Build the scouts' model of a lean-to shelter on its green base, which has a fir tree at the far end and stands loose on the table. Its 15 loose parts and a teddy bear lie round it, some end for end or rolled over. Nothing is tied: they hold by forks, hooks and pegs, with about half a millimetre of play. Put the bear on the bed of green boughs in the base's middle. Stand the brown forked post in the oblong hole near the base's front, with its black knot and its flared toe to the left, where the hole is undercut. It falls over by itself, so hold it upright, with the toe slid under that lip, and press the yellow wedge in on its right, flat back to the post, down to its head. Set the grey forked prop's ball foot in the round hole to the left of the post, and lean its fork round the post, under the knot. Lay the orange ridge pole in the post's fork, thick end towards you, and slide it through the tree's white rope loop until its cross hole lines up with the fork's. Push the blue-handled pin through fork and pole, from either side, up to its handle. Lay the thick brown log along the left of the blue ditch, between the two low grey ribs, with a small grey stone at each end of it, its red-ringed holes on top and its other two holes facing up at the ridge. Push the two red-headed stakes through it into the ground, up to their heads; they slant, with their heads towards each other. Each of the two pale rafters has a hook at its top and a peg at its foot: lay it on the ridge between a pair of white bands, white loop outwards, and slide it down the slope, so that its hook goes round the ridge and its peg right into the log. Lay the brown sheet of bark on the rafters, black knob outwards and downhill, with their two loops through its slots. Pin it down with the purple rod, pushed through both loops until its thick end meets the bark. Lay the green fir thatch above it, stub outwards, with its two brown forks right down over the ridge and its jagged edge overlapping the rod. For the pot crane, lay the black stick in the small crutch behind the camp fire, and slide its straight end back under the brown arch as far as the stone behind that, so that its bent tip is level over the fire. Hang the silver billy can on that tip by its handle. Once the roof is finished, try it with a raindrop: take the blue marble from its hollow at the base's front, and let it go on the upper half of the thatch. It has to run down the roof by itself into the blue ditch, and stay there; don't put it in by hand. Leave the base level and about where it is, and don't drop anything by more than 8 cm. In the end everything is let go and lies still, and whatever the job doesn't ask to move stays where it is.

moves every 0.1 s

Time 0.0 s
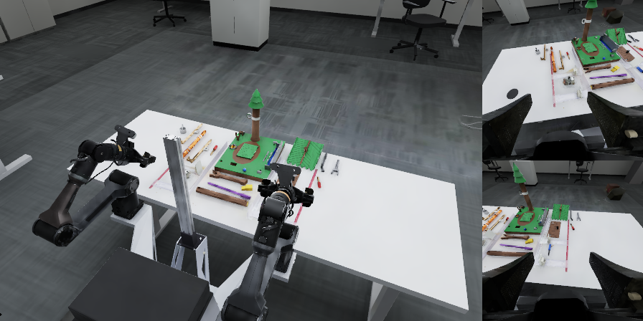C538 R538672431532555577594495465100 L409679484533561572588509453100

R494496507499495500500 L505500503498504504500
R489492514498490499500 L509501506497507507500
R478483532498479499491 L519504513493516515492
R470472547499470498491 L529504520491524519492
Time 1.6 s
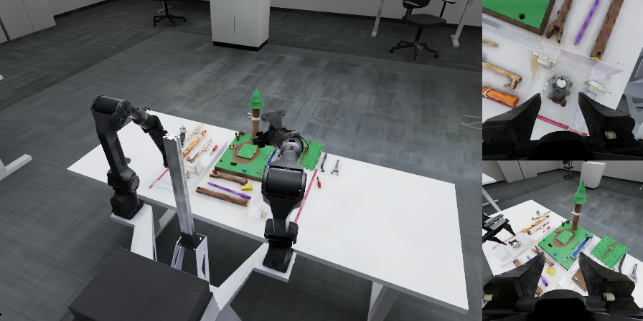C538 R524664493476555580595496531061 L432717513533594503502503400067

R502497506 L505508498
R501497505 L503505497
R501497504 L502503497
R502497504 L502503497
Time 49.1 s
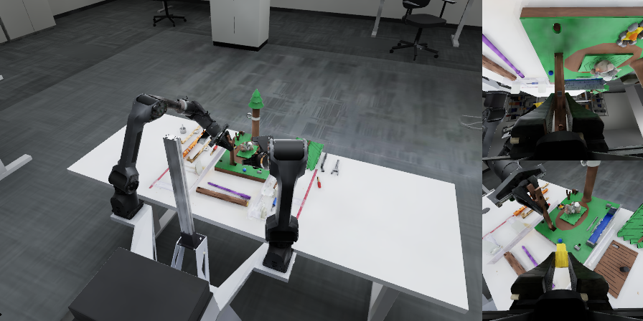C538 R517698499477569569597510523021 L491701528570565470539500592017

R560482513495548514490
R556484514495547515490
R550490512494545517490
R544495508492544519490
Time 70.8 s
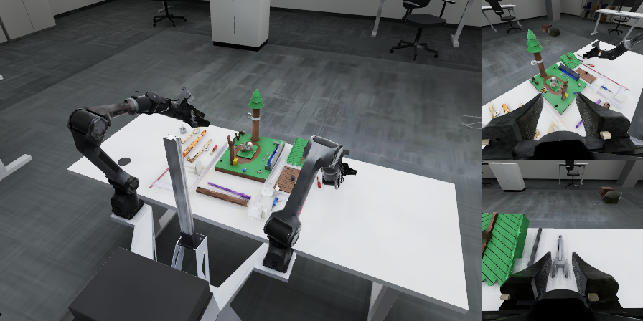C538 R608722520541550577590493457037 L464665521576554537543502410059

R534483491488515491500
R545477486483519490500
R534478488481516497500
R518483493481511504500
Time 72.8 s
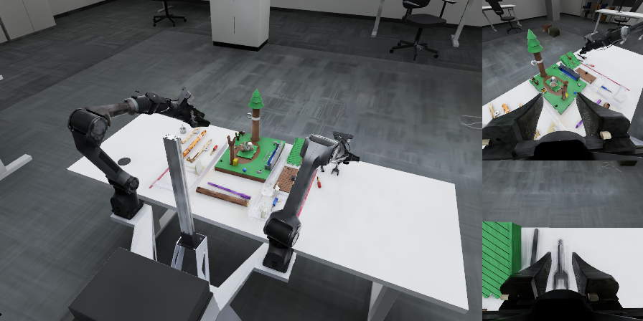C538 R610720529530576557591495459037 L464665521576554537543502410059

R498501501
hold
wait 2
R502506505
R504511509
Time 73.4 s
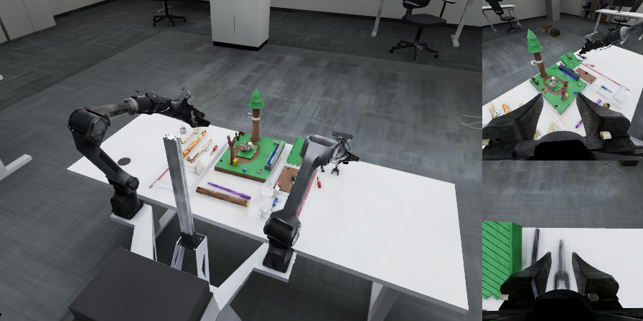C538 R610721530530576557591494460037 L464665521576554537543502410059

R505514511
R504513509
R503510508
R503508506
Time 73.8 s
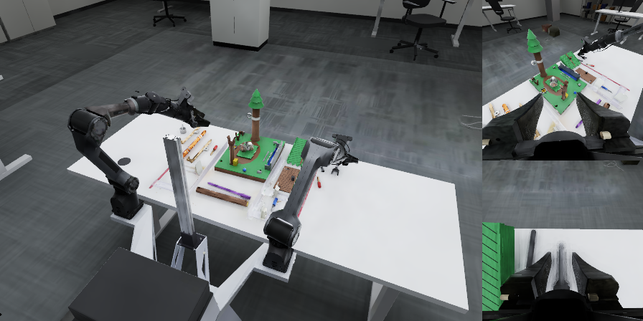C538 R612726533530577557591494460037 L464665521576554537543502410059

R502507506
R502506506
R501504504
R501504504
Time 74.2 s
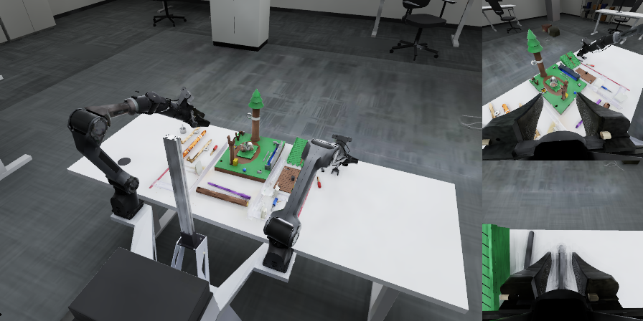C538 R612728534530577557591494460037 L464665521576554537543502410059

R501504504
R501503503
R500502501
hold
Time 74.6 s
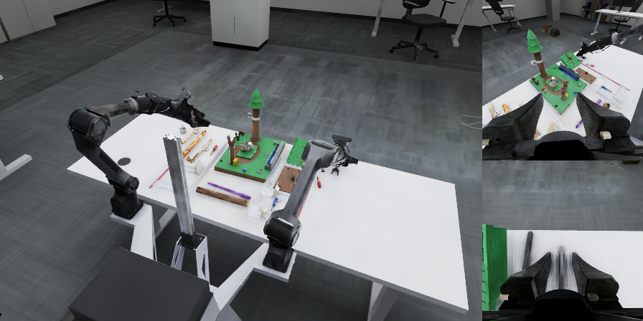C538 R612729535530577557591494460037 L464665521576554537543502410059

hold
hold
R500500500500500500482
R500500500500500500482
R500500500500500500490
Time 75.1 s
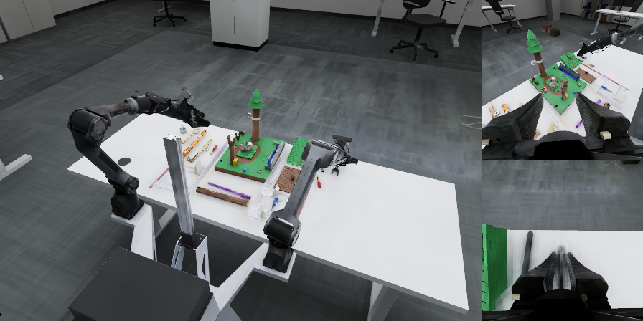C538 R612729535530577557591494460020 L464665521576554537543502410059

hold
hold
hold
R500500500500500500481
R500500500500500500481
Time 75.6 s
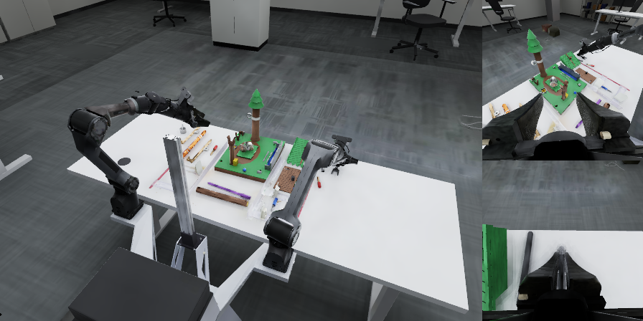C538 R612729535530577557591494460010 L464665521576554537543502410059

R500500500500500500492
R500499500500500500492
R500500500500500500492
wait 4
R499487500 L495508507501496503500
R498475501501500501492 L491517515502492507500
R485462503503502506492 L483527530509486513500
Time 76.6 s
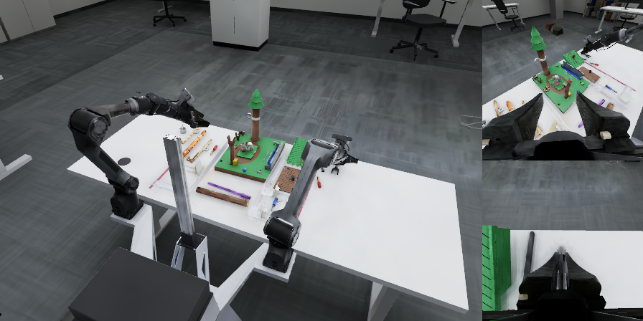C538 R612726535529578556591496459010 L463668524572556542547505412059

R472451506505503510492 L476534541515482518500
R450447507507506518492 L480527545524484518492
R432448505508508525492 L487515544530488515492
R422452500507509530492 L507498531535497509492
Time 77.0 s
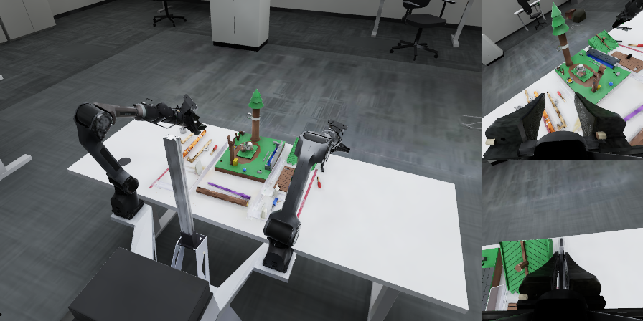C538 R596709538518577561587517454010 L457677538552555566557534426051

R418453495505509532492 L521486520536504504495
R417457488503509533492 L544480497535516497493
R416461483502510534492 L560478478532526493495
R415469476499510534492 L569487455525533492493
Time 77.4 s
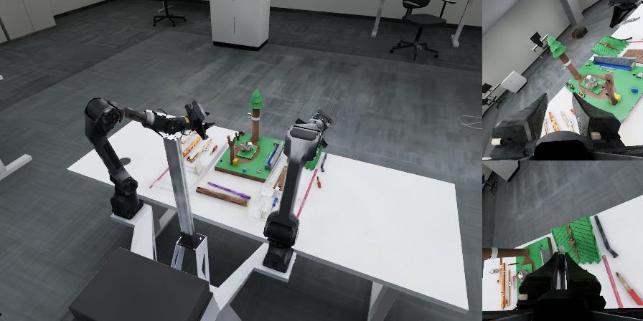C538 R569695535496578563570547446010 L470674538563529572546560435042

R414475472497509535492 L571495441519537492495
R414482466495509536492 L564504429512538494493
R415486462493508536492 L557509424508538494500
R417490457491508535492 L544510426504535495495
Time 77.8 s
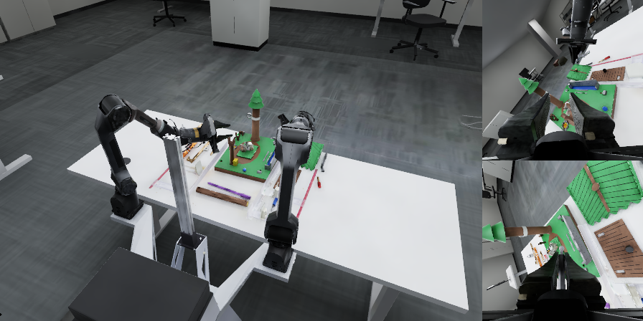C538 R540689524473575560542565437010 L490677518588517544522567429034

R419493453489508535492 L535510431501531496500
R429495454489507532492 L522507446500524497500
R439496457489506529492 L515505458499518497500
R455496466491505521492 L508501475499511498500
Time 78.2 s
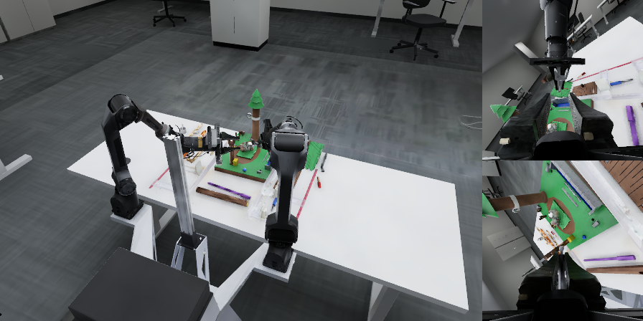C538 R517687510453570554515567427010 L498680503597514521506567426032

R468497474493504516492 L504499485499506498500
R483498485496503509492 L502498492500503499500
R492499492498501505492 L501498494
R497500496 L501499495
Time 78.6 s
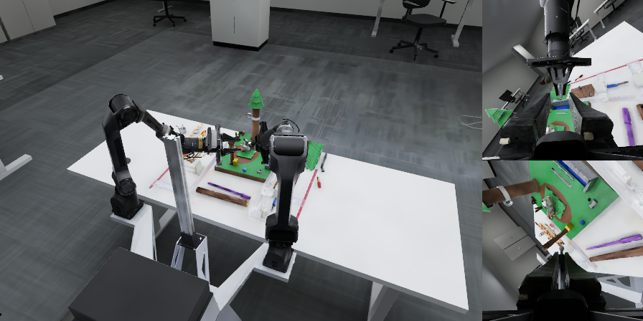C538 R511686505448567553507565424010 L498680501597514519505567426032

R498500497 L501499495
R498500497 L501499495
R499500497 L500499496
R499500498
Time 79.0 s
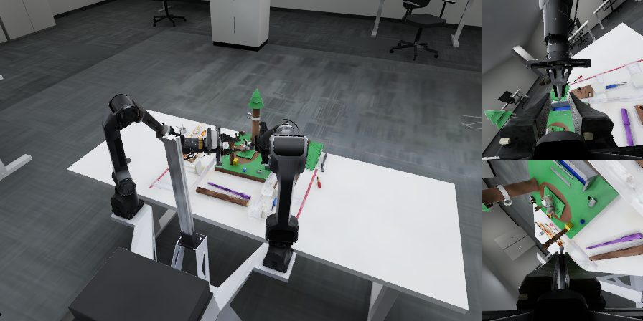C538 R511686505447567552506564424010 L498680500598513517504567426032

hold
hold
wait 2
L508499502
L514500503500500499500
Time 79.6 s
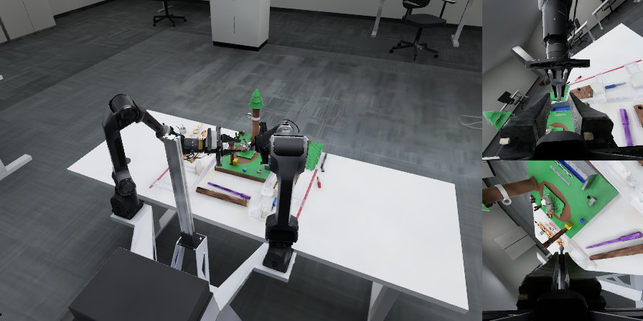C538 R510686505447567552506564424010 L499680499598513516503567426032

L517500505
L516500507
L511499507
L509499506
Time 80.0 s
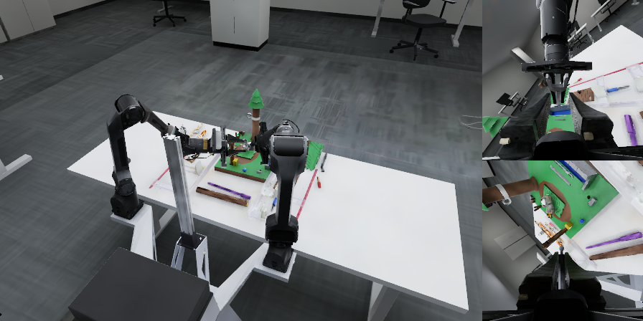C538 R510686505447567552506564424010 L503680499598512515503567425032

L509500506
L510501506
L510501507
L509502507
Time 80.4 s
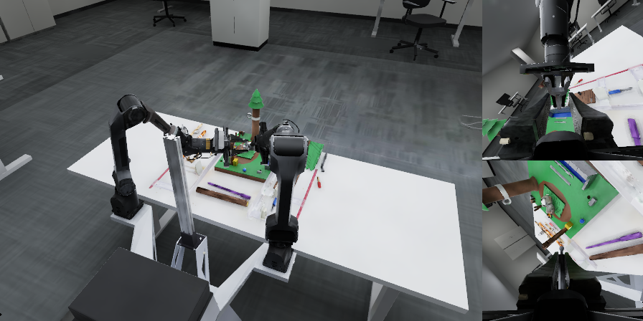C538 R510686505447567552506564424010 L506680500598512515503567425032

L509502507
L506502506500498500486
L504501506500498500486
L503501506500498500493
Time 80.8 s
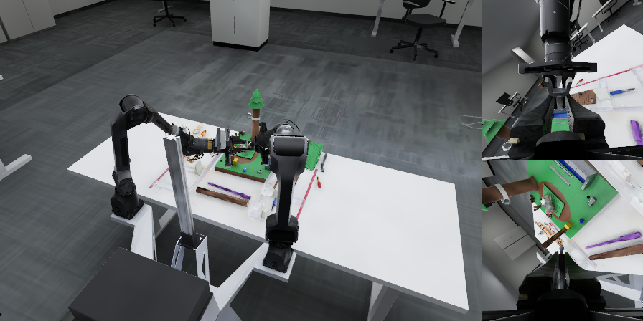C538 R510686504447567552506564424010 L507680500598512516504566425019

L503500504
L502500504
L502499504
L502499504501499500481
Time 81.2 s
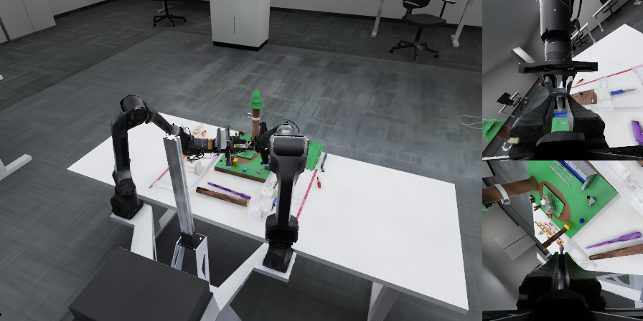C538 R511686504447567552506564424010 L507681501598512516504566425015

L501499503500499500481
L501499501500500500490
L501499501500500500491
L500499501500500500491
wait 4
R499500499500500500518
R499500499500500500518
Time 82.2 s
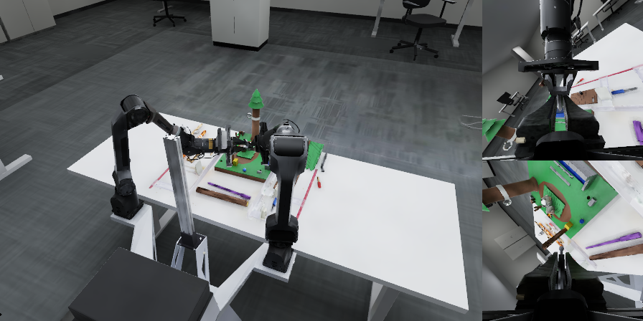C538 R511686504447567552506564424019 L508681501598512517505566425010

R507494493499500500514
R514487486
R519480481502498496500
R521478480505495493500
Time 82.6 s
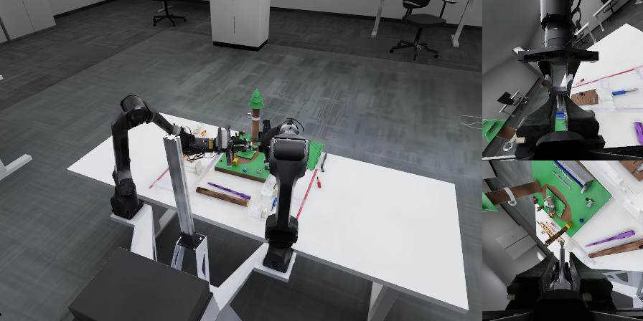C538 R514681501448566553507566425027 L508680501598512517505566425010

R516482485512489486506
R512486490518484480506
R509489494522479474508 L489496503501498504491
R508489496525478471505 L479491508501496507491
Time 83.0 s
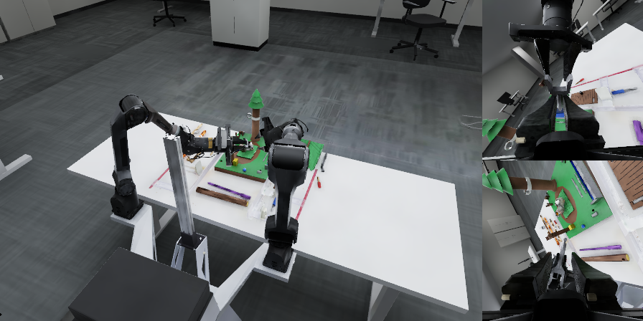C538 R517675498451566556534574442036 L506679502598513517504567426010

R509488498526478468507 L458485515502491513491
R511488498527479467505 L442483521503486517491
R512487498527481465508 L432490533504479520491
R512487498527481465505 L430497543504474521491
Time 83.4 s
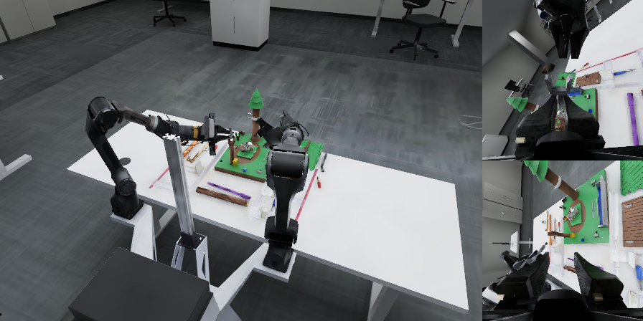C538 R519671497458564564570568478045 L488672510590528534505571430010

R509488497526481464507 L429510552502470523491
R506488496525481463505 L428518556501468525491
R506489495524482462508 L428531550495470528491
R507489495523483461506 L429537543490473530491
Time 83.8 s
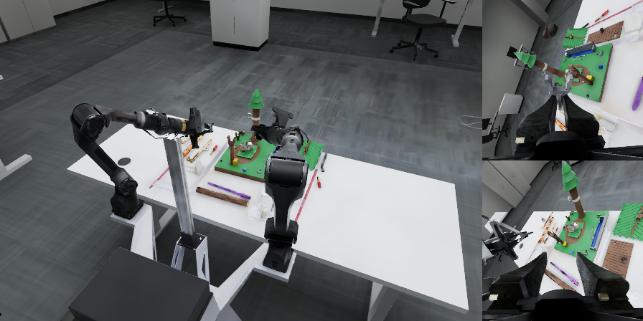C538 R521666496467559573592537512054 L464678526562550561507573432010

R510490495520486464506 L441537528484480526491
R512492496518489468500 L452537513480487523491
R512494497513493476500 L469539496475495518491
R512496498510497482500 L478539488472500515491
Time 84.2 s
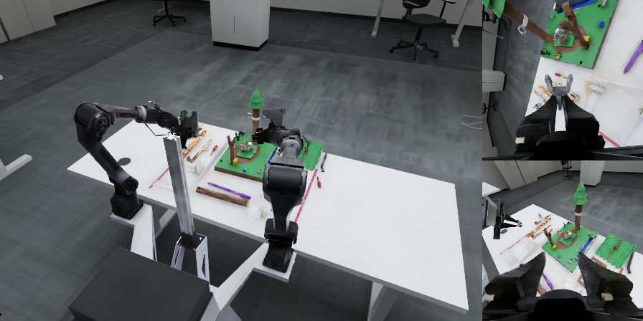C538 R523663495474554580596503529058 L448690530537575555501559419010

R510498499505500489500 L495533479469508509491
R508500500503501494500 L509528473465513503491
R506501500501501497500 L531518474466520494491
R506502500 L547511477467524487491
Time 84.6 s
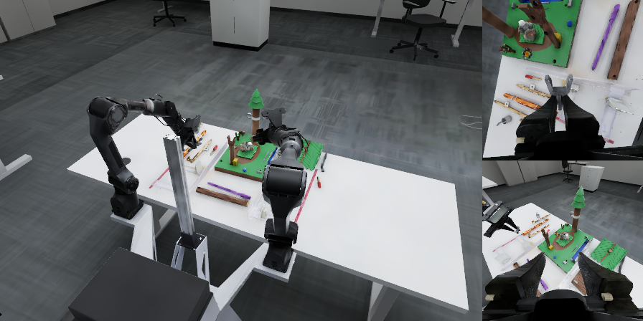C538 R524662495476553582595496530058 L451698524539590519487526404010

R505502500 L560510492472524482491
R505502500 L567513505477522480491
R504502500 L560519518482516482491
R503501500 L552523523486512483491
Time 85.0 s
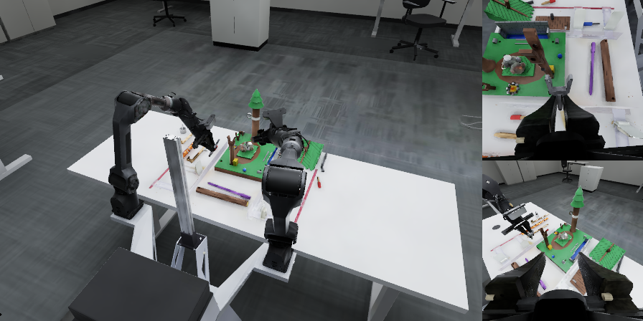C538 R525663495477553582595495530058 L471705527555582488469506405010

L537520520489507487491
L526516516492505489491
L515507507495503493491
L508501502497502495491
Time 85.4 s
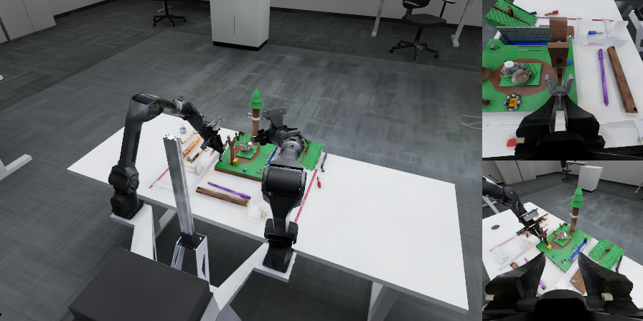C538 R525663495478553582595495529058 L478711533562576479466502406010

L504497498498502497491
L503497498499502497491
L503497498499501498491
L503498498
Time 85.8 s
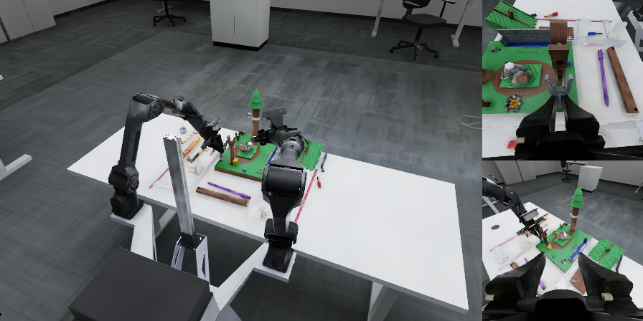C538 R525663495478553582595495529058 L479711533562575479466502406010

L502498498
L502499498
hold
hold
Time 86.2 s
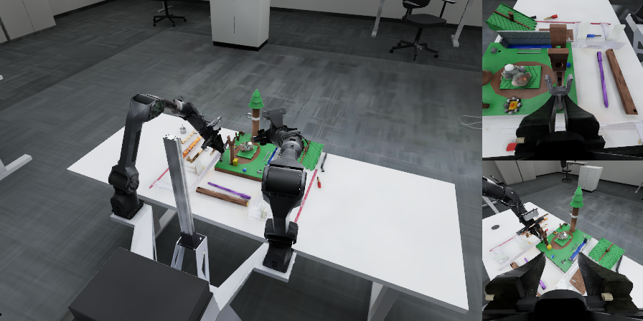C538 R525663495478553582595495529058 L479711532563574478465502406010

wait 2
L500502500499501499491
L500504500
L500508499
L500510500
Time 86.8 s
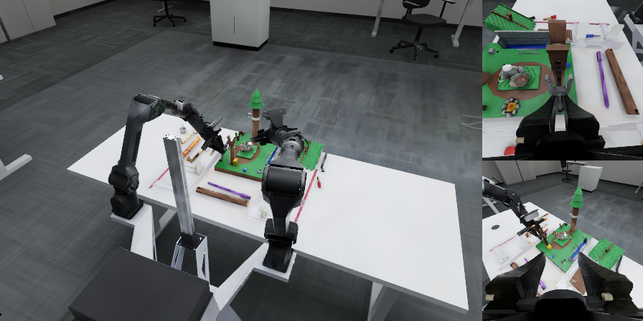C538 R525663495478553582595495529058 L480712532564573476464501407010

L500511500501500502491
L500512499501500504491
L500510499501500504491
L502509499504500509491
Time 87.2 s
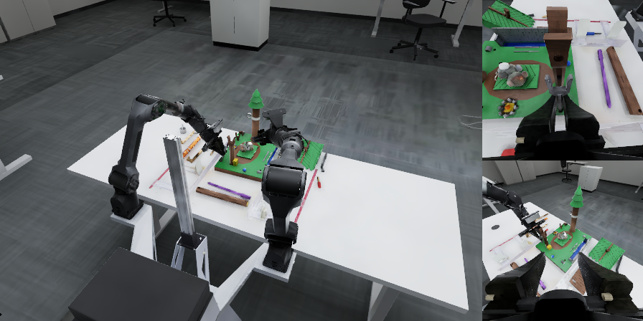C538 R525663495478553582595495529058 L480714532562574476464501407010

L504507499506500514491
L503507499506499512491
L503508499506499513491
L504508499507499514491
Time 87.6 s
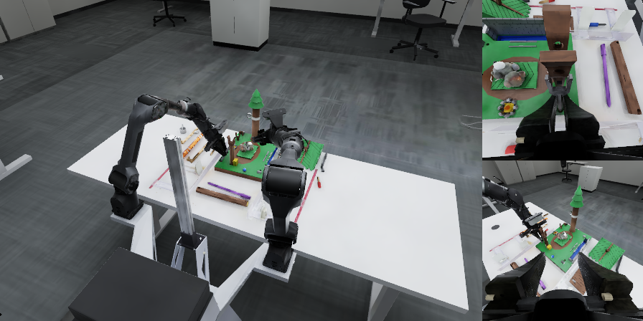C538 R525663495478553582595495529058 L481714532553582480464501407010

L504508500506499513491
L502508500505499509491
L500506500503499505491
L500504501
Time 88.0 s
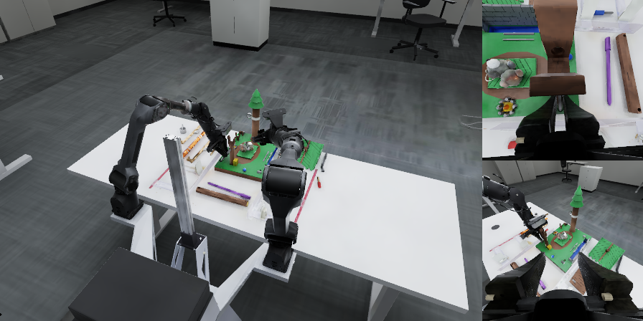C538 R525663495478553582595495529058 L482715531546587483464501407010

L501503501
L501503501
L501503500
L501502500
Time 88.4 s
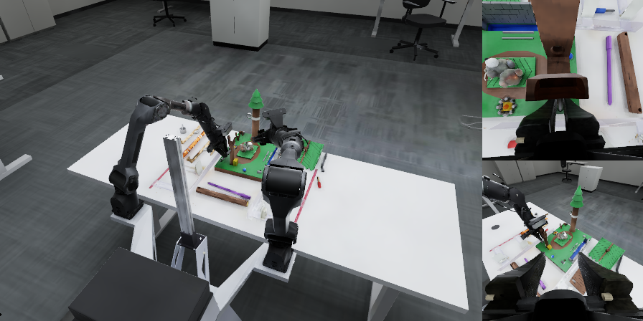C538 R525663495478553582595495529058 L482716532545588484464501407010

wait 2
L499500500
L498498501499500499491
L499498501499500499518
L499498501500500499518
L499498501500499499513
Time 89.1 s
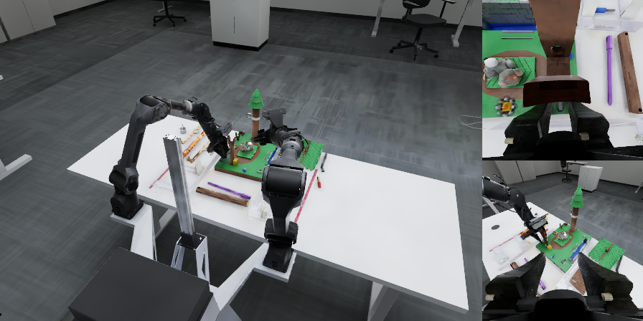C538 R525663495478553582595495529058 L482716531544588484464501407026

L499498502
L498498501
L498498501
L498498501
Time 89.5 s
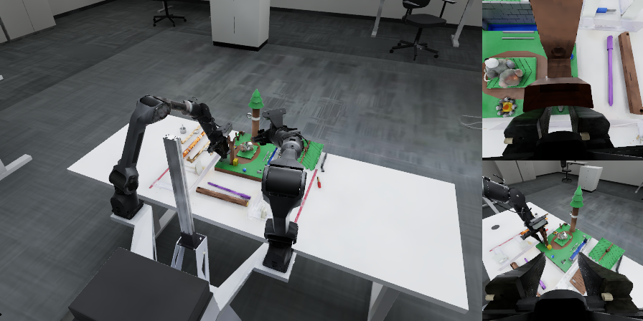C538 R525663495478553582595495529058 L482716532545588484464502407027

L493488503
L487478504
L480472508500497501500
L476471512501495503500
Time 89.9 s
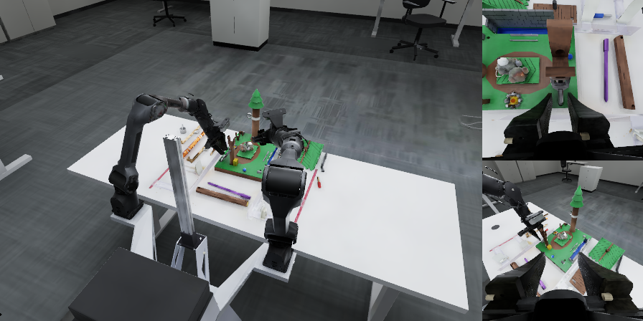C538 R525663495478553582595495529058 L479710533546588485466502406027

L471486523503483507500
L467500532504473509500
L461509541507463510500
L456513546509457509500
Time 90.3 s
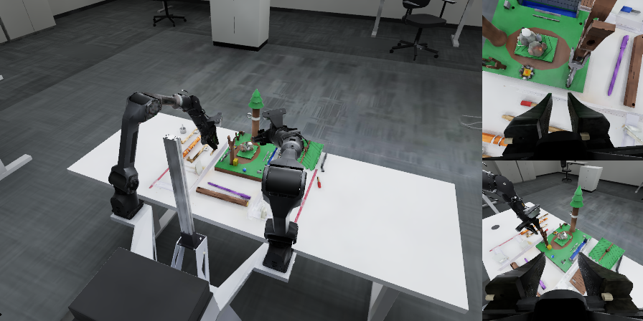C538 R525663495478553582595495529058 L468710541539592501494504400027

L454510548512455506506
L453505549514454502506
L453504547515455497506
L453505545517455493500
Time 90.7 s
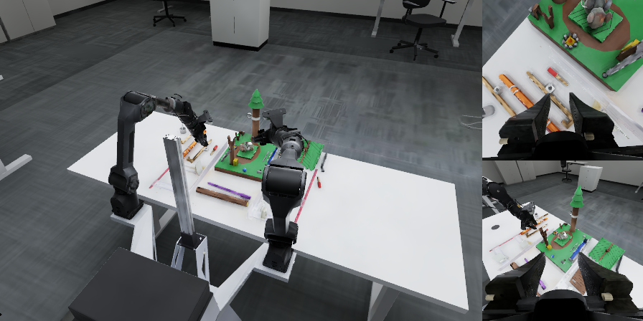C538 R525663495478553582595495529058 L454714554528591531544517412034

L454508538517457488500
L457509532518459483500
L463508522518464478506
L468505515517467474506
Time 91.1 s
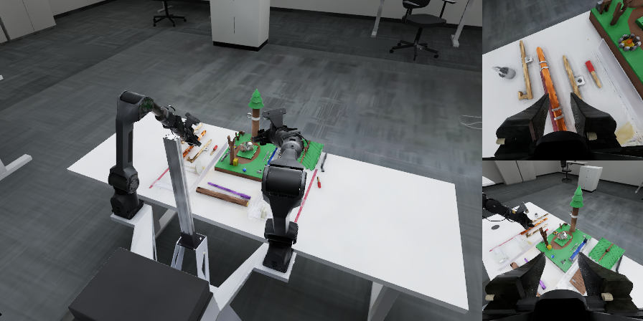C538 R525663495478553582595495529058 L440720562521579557580519444039

L483501505514475472505
L495499499511484473500
L502502505508492482500
L504506513505495489500
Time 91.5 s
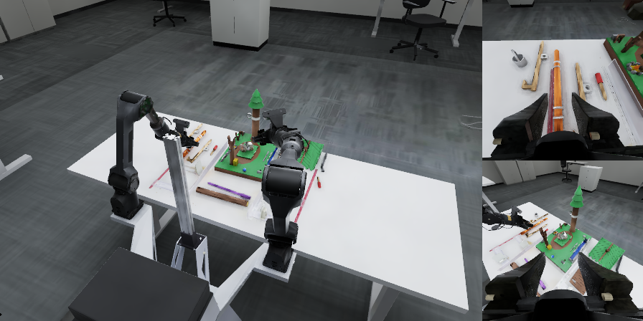C538 R525663495478553582595495529058 L438721562526567570593503463042

L502506515503498495500
L500504514502499498500
L500499512503500499500
L501497509503500499500
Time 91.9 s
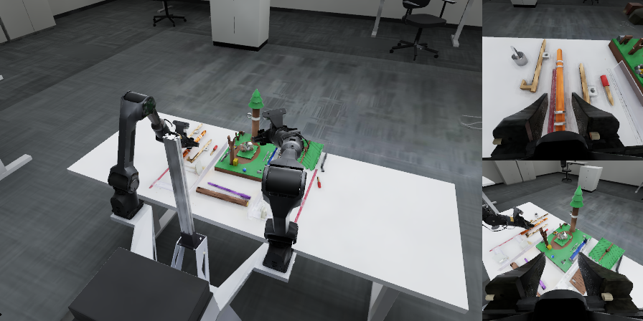C538 R525663495478553582595495529058 L437724565526566570594501465042

L502496507
L502495506
L503495506
L503496506
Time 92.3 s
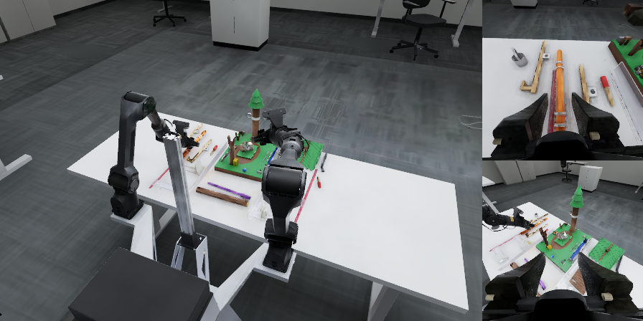C538 R525663495478553582595495529058 L438724565526566571594501465042

L502497504
L501498502
hold
hold
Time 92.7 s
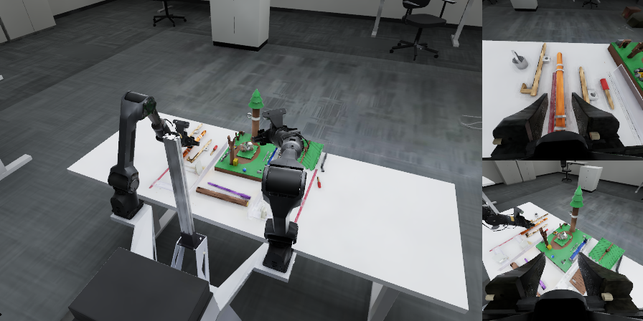C538 R525663495478553582595495529058 L438723566526564572594501465042

hold
L503505506
L505509511
L507511513500501500500
L506509511
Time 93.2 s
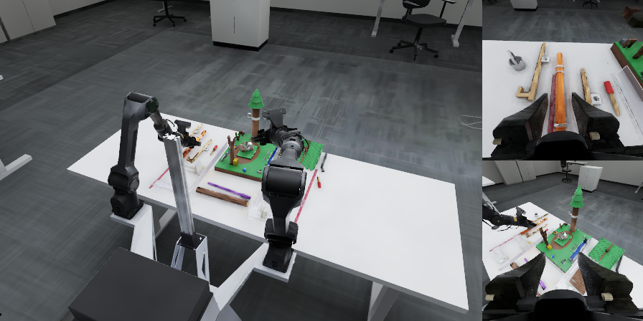C538 R525663495478553582595495529058 L439726569526564572594501465042

L506507509
L505506507
L504506506
L504506505
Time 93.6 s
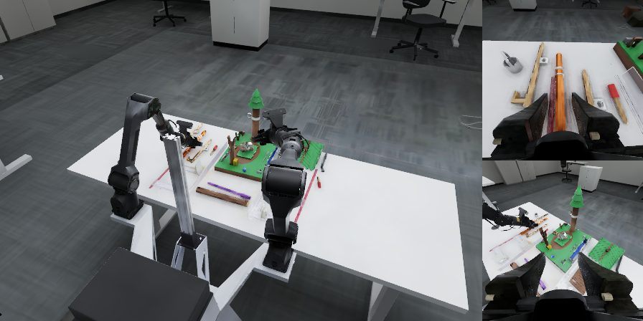C538 R525663495478553582595495529058 L440728572527564572593501464042

L503504503
L503504503
L504504503
L503503502500501500481
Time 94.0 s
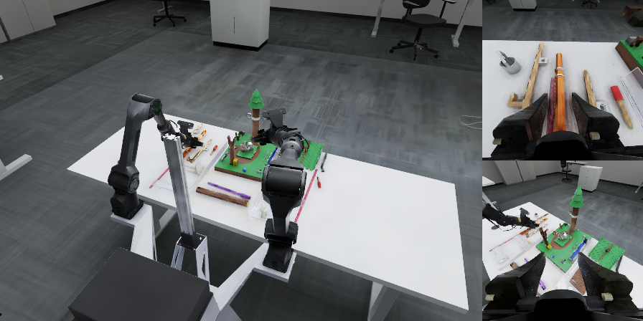C538 R525663495478553582595495529058 L441729574527564572593501464038

L502502500500501500481
L502501499500500500490
hold
hold
hold
